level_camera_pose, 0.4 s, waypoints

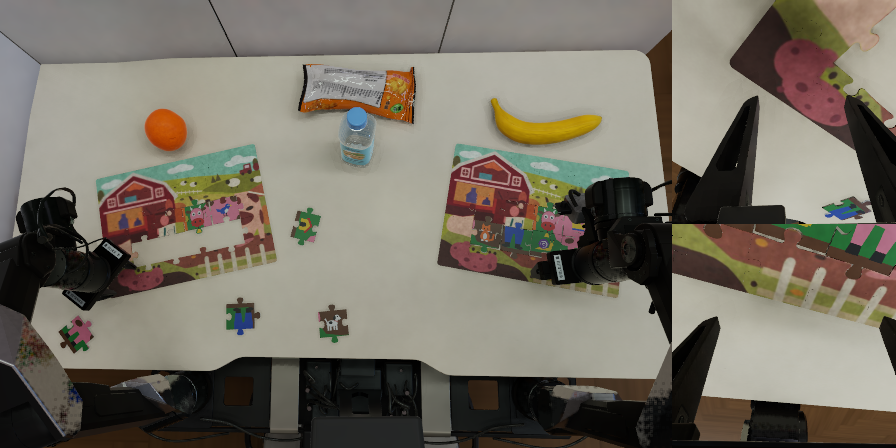R 330 781 72, -1 100 0, 99 1 10, 97. L -417 807 62, 1 100 -1, 58 1 82, 53. Camera 849, -5 98 19, 100 5 0
R582695268499600500599501510097 L396702266501600499558501582053

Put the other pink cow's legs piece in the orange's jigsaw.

R582695268499600500599501510098 L373703247500600499576501565052
